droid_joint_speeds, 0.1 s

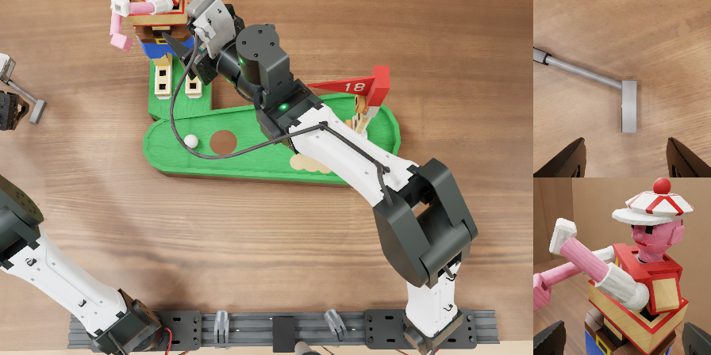R joints 38 117 88 24 -9 -6, 474 155 283, 68 73 -8, 73 -68 8, 70. L joints 39 128 108 -51 20 52, 429 529 88, 45 -8 -89, -26 -97 -4, 50. Camera 32 22 907, 28 1 -96, -1 -100 -1

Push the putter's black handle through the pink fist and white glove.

[0.00, 0.00, 0.00, 0.00, 0.00, 0.00, 0.29, 0.01, 0.01, -0.12, 0.13, 0.03, -0.02, 0.51]
